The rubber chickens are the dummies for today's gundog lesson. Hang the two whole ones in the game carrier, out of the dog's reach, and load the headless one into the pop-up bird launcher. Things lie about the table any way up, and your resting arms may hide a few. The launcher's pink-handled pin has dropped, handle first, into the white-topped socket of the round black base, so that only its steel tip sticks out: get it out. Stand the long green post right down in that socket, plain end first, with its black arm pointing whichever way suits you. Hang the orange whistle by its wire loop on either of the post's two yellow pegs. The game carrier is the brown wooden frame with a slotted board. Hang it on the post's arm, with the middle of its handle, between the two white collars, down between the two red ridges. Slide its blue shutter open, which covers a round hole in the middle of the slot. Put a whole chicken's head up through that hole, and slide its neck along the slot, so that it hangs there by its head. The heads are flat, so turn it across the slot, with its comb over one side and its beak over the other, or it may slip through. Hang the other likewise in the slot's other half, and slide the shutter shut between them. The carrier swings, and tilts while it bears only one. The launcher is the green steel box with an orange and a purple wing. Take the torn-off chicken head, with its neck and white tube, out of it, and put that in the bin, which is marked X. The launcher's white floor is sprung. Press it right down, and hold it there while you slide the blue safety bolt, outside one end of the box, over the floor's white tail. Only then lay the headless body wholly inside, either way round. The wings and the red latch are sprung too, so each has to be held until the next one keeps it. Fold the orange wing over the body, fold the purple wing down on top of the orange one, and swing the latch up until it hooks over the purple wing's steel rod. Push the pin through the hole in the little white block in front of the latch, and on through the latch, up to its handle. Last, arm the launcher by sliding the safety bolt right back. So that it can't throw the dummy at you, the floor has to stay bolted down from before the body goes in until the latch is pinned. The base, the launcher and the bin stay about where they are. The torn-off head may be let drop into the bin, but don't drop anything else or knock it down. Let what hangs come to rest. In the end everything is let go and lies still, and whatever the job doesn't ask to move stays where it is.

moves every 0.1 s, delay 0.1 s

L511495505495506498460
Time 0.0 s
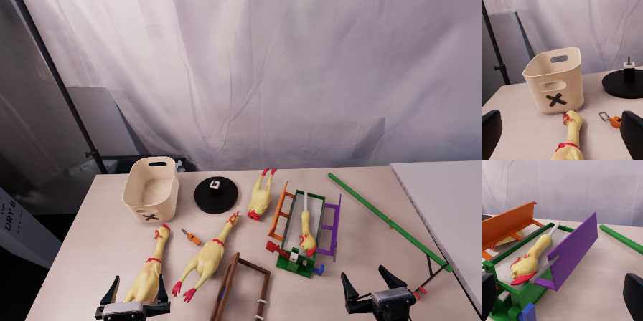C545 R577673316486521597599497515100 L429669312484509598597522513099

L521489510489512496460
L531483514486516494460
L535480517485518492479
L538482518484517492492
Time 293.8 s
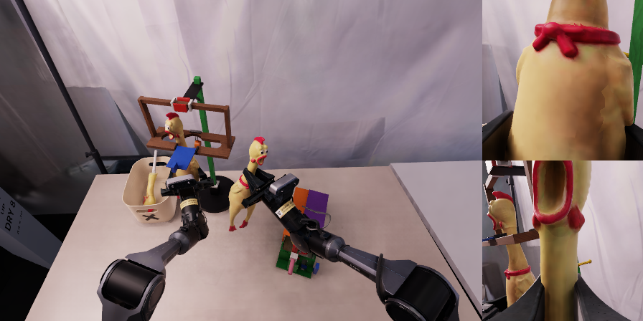C545 R502629370440475576574518564018 L448652394474491596597501526077

L493500502
L495499501
L498499501
hold
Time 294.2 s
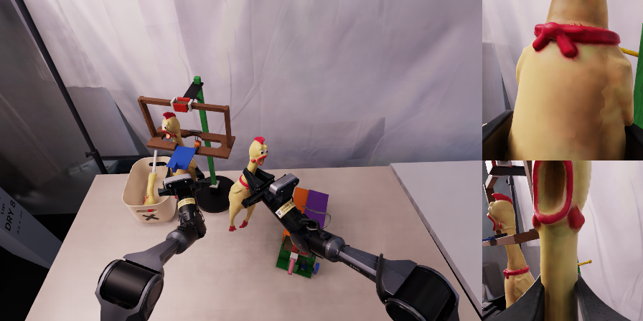C545 R502629370440475576574518564018 L447652394473491596596501527077

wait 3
L496500499499497499490
L492501499497495499490
L489502498496492498490
L487501498496491497490
L487501498496491497490
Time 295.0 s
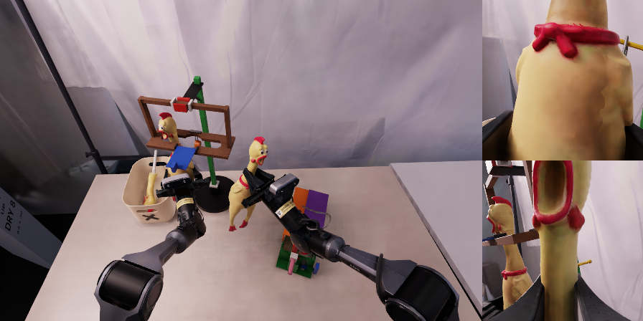C545 R502629370440475576574518564018 L443654393467495594594501533077

L490501498496492496490
L495504499497495497490
L499506500498497498490
L502508500
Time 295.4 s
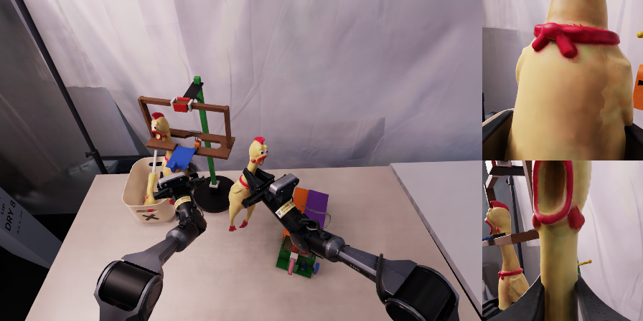C545 R502629370440475576574518564017 L440654392460499592592500540077

L503510501
L502509501
L504510500
L505510500
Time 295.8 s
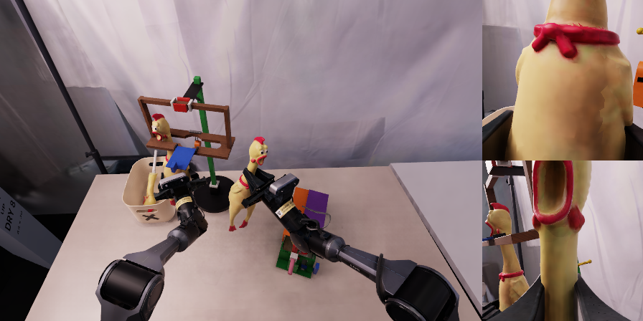C545 R502629370440475576574518564017 L441655392460499592592499540077

L507510499
L508510498
L506509499
L503507499
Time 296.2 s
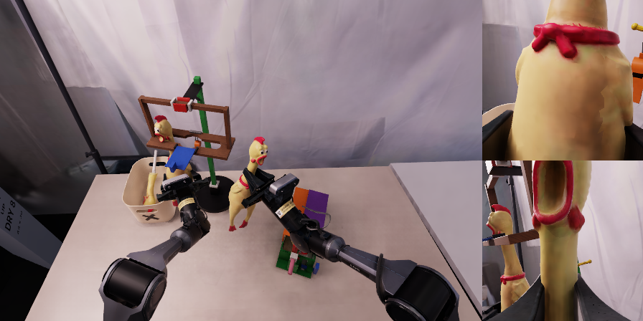C545 R502629370440475576574518564017 L443657392460500592592499540077

L501506500
L501505500
L501506500
L501506500
L501505500
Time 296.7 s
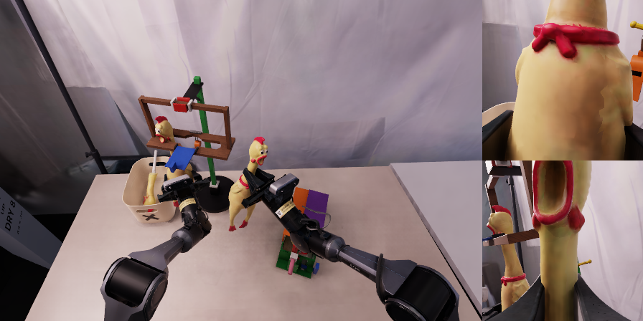C545 R502629370440475576574518564017 L443657392460499592592499540077

L501504500
L500503500
hold
hold
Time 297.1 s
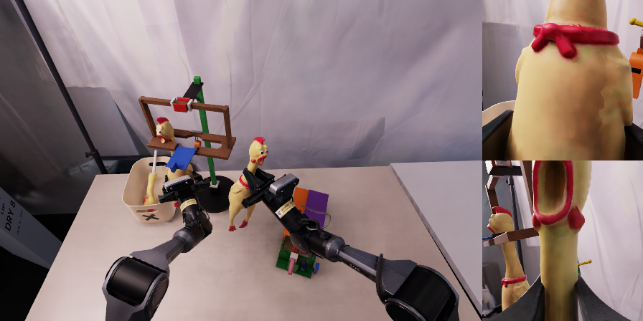C545 R502629370440475576574518564017 L443658392460500591591499540077

hold
L500501500500500500523
L500501500500500500523
L500501500500500500518
hold
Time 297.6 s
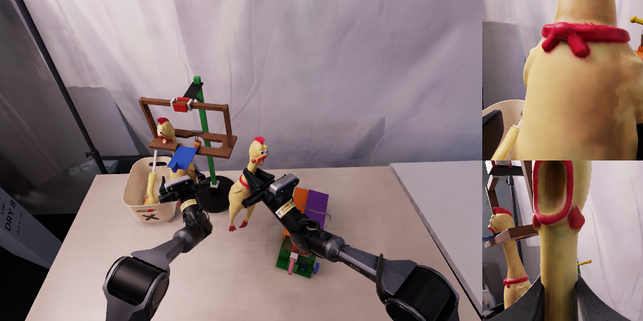C545 R502629370440475576574518564017 L443659392459500591591499541098

hold
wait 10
L503500500
L505501499
L508502496
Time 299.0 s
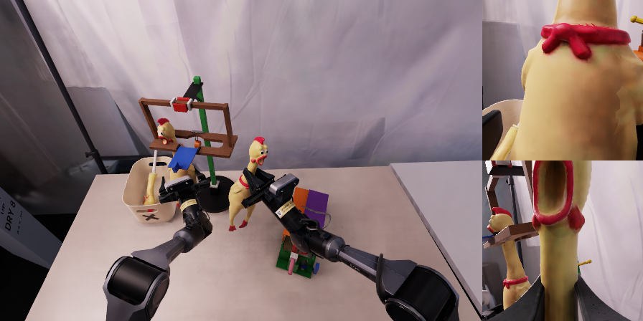C545 R502629370440475576574518564017 L443658392460499591591499540098

L509503493
L509505488
L508504485
L508502481
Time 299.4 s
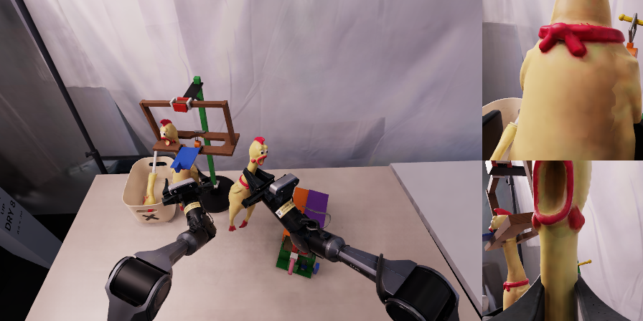C545 R502629370440475576574518564017 L447660389460499592592500540098

L507500480
L507501477
L507501477
L507501479
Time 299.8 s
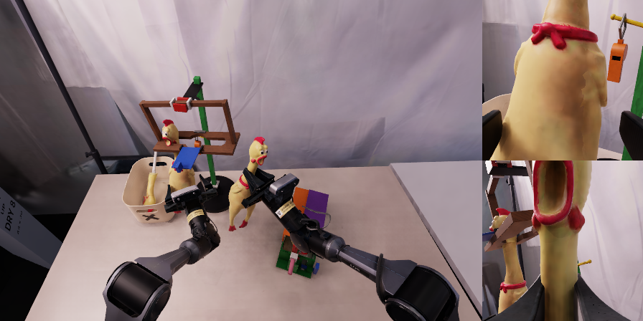C545 R502629370440475576574518564017 L450660382460499592592500540098

L504500486
L503501488499500499500
L502501489
L502501489
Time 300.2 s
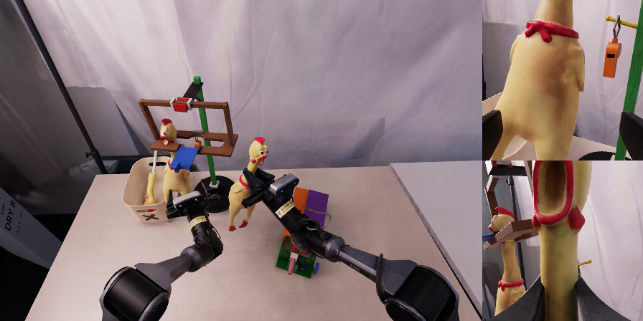C545 R502629370440475576574518564017 L452659378460499592592499540098

L502501490
L502501490
L503501490
L502501491
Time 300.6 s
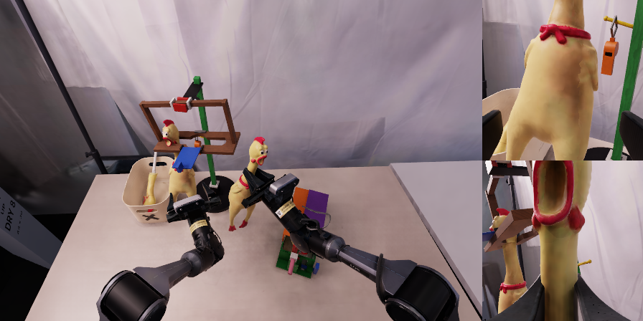C545 R502629370440475576574518564017 L453659375461499592592499539098

L501501494
L500501496
L499501498
L499501498
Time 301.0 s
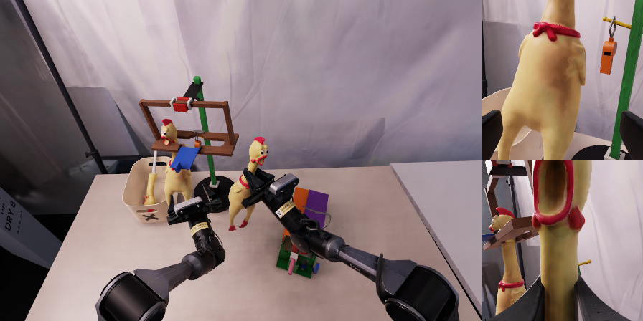C545 R502629370440475576574518564017 L453659374461499592592499539098

L500501499
L499501499
hold
hold
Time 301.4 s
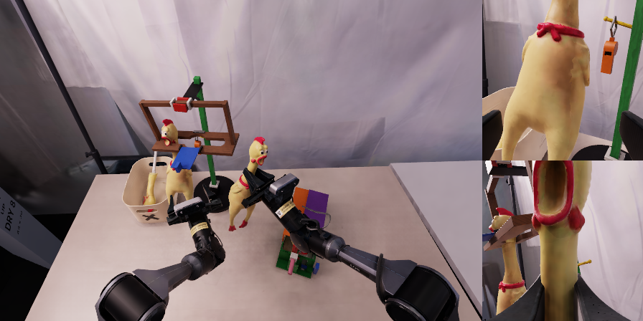C545 R502629370440475576574518564017 L453659374460499592592498540098

hold
hold
hold
hold
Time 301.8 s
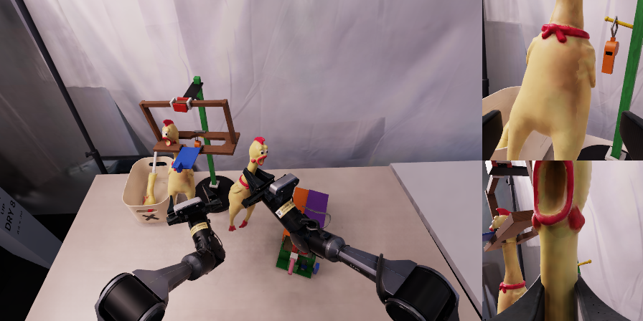C545 R502629370440475576574518564017 L453659373460499592592499540098

hold
hold
hold
hold
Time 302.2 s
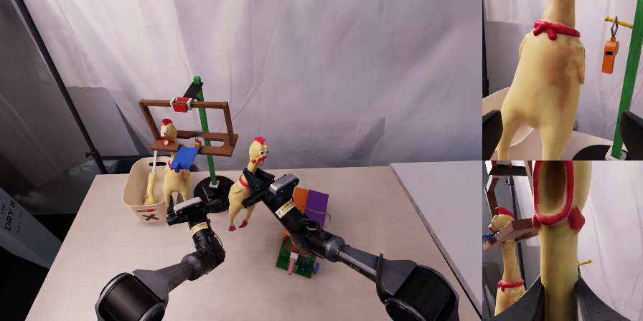C545 R502629370440475576574518564017 L453659373460499592592499540098

hold
hold
hold
hold
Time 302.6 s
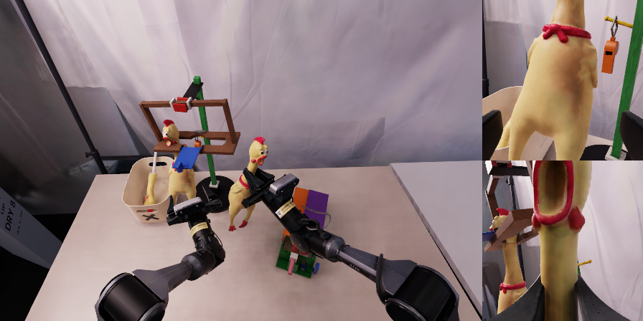C545 R502629370440475576574518564017 L453659373460500592592499540098

hold
hold
hold
hold
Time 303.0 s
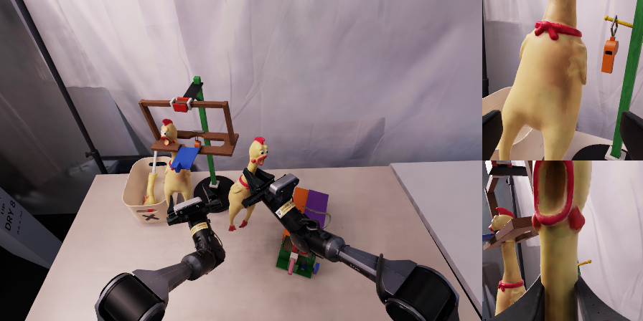C545 R502629370440475576574518564017 L453660373460500592592499540098

hold
hold
hold
hold
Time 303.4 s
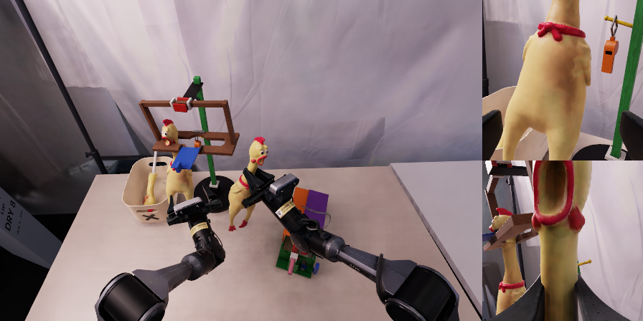C545 R502629370440475576574518564017 L453660373460500592592499540098

hold
hold
hold
hold
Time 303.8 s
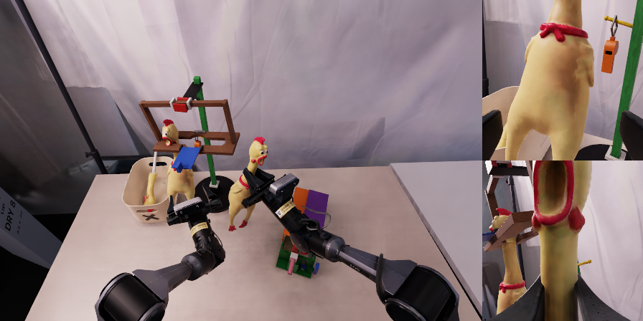C545 R502629370440475576574518564017 L453660373460500592592499540098

hold
hold
hold
hold
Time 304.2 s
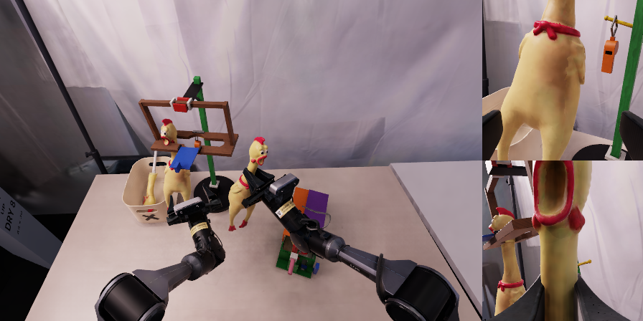C545 R502629370440475576574518564017 L453660373460500592592499540098

hold
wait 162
L501493494500501492500
L502486488501503484500
L501482483501504478500
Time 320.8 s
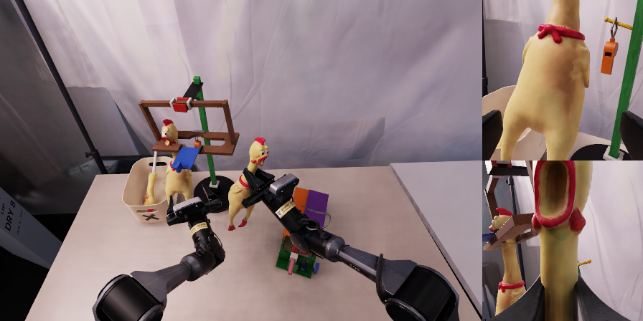C545 R502629370440475576574518564017 L453657372461502592592493539098

L501483482502505475500
R503505504498503499490 L500485481502505475500
R506511509497506498490 L500486481502505475500
R508517515496509496490 L500487481502506475460
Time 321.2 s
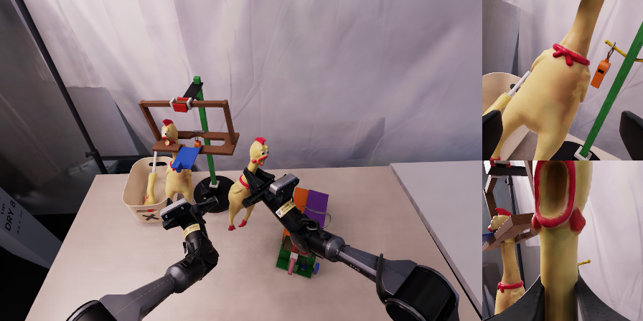C545 R503629370441476577575518563017 L453651366467507594589469534098

R508522518495511495490 L500487481502506475460
R501527518494512492490 L501487481502506475460
R495529517493512491490 L501487481502506476476
R492530518491511490490 L501488481503506476489
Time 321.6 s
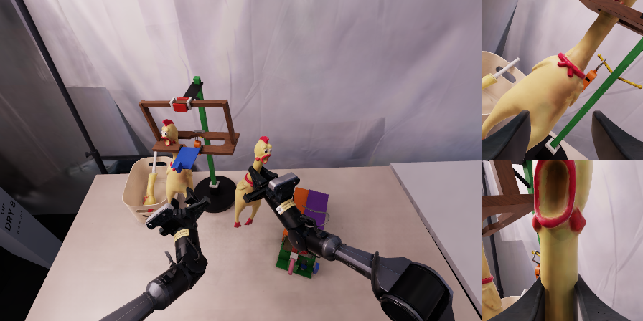C545 R506634376451482585584516552017 L453646360475511596578444527047

R493531521489511489490 L502488481503506476500
R494534525487509488490 L503488482503506475500
R494536527486508487490 L504487483503507476500
R487536526486504487490 L505486485503507476500
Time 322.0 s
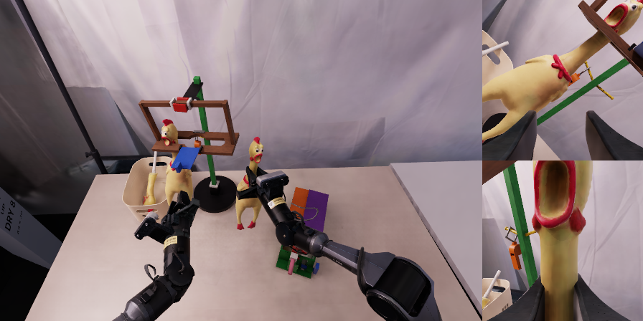C545 R504644384461498592592511539017 L453640352485511598559421517041

R481535524487502486490 L505486486503507476500
R469529517490498487490 L505485488502506476500
R461525510493495487490 L505484490501505476500
R467518503496495490490 L504489494500504483500
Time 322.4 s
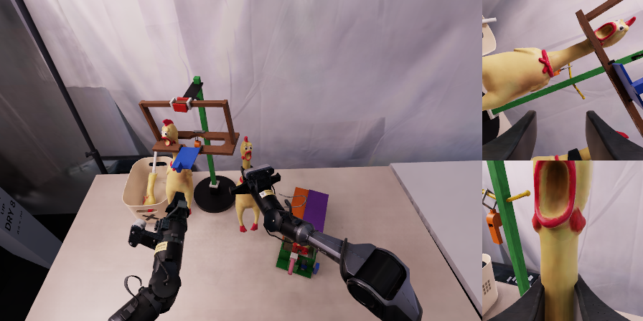C545 R497652392464513592593503536017 L455635348494509599536408511041

R463513494500494490490 L504483496501503483500
R460509489502494490490 L504479497502504481500
R467506490503496492490 L503480498502503484500
R470505488504497492490 L503477500503503484500
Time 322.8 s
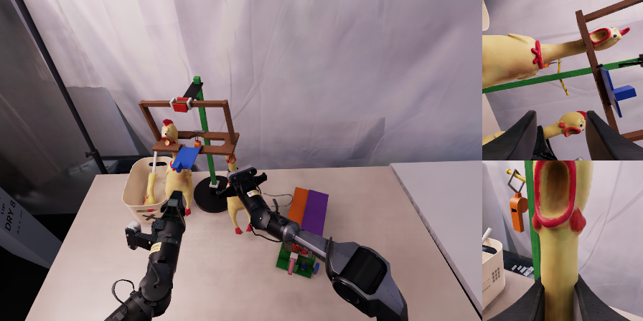C545 R486654389459515590591493542017 L456630346498508600519402508041

R473505488505498492490 L503476501503503484500
R478504489506499493490 L503476501503503484500
R483503491505499494490 L503477501502503486500
R487503493504500496490 L503480502502502489500
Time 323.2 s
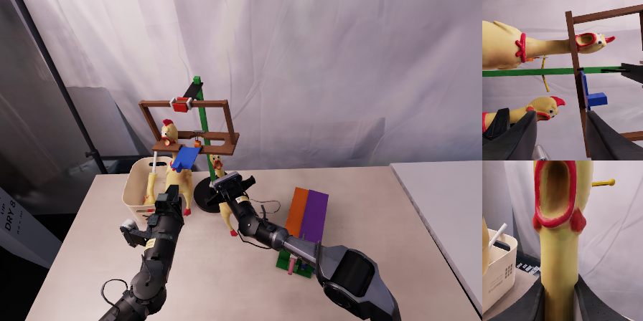C545 R479655386458513590589486543017 L456624347501505600505400505041

R489502495503500496490 L502482502502502491500
R491502496502500497490 L502484502502502492500
R491503496502499497490 L502486502502502493500
R492503495502499497490 L503487502502501494500
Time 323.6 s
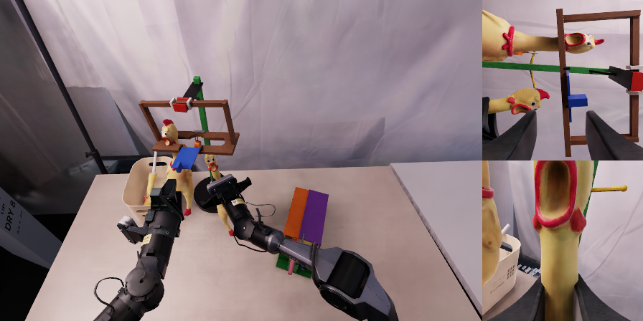C545 R476654384459511590589482543017 L457619347503503600494400503041

R491504495502500497490 L502487503502501494500
R491503495502500497490 L502487503501501494500
R493503496502499497490 L502491503501501496500
R495503497 L503495503
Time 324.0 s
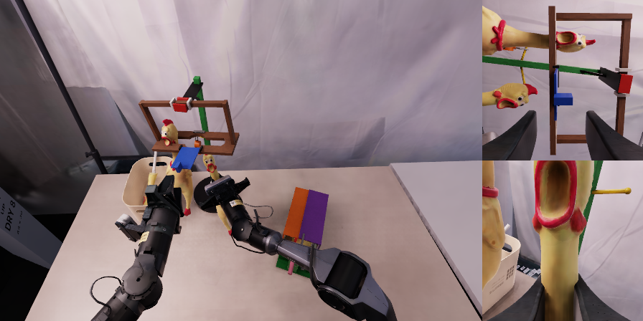C545 R475654384459511591588480542017 L457616347504501600488401501041

R495504497 L503498503
R495504498 L503498503
R496503498 L503498503
R496503498 L503498503
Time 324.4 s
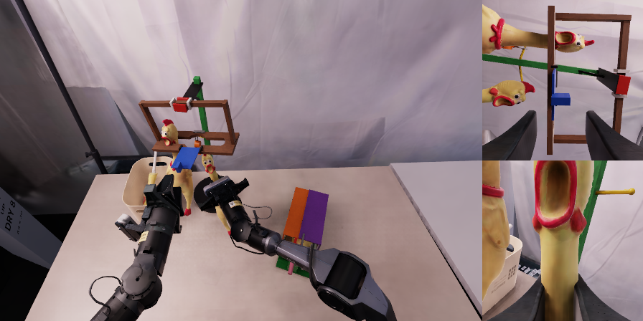C545 R475655384459511590588480543017 L457616347504500600487401501041

R497502498 L502497502
R499501499 L501498501
hold
hold
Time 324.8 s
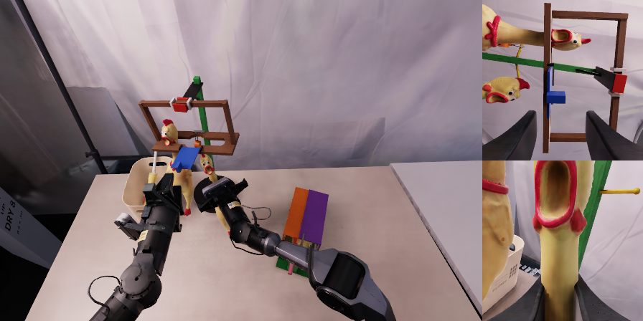C545 R474655383458510590588478543017 L457615347505499600486401500041

hold
hold
L500501509499500501500
L501503517499499502500
L502503514
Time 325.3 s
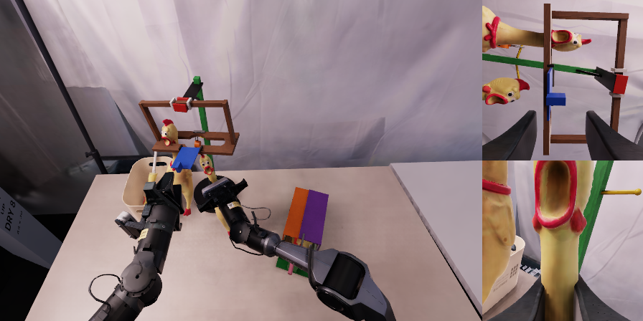C545 R474655383458510590587478543017 L457615350504500600488401501041

L502503514
L501503514499500500500
L500501514499499500500
L501500512
